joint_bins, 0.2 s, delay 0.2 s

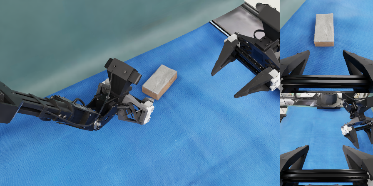R joints 0 -29 67 -4 -19 1, -4 -131 203, -3 95 -32, 100 3 2, 69. L joints 18 18 38 -7 -33 4, 158 -5 68, 31 -81 -50, -93 -37 1, 67. Camera -292 278 741, 53 -33 -78, -53 -85 0

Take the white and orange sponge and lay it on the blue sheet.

128 128 128 128 128 128 255 128 128 128 128 128 128 255
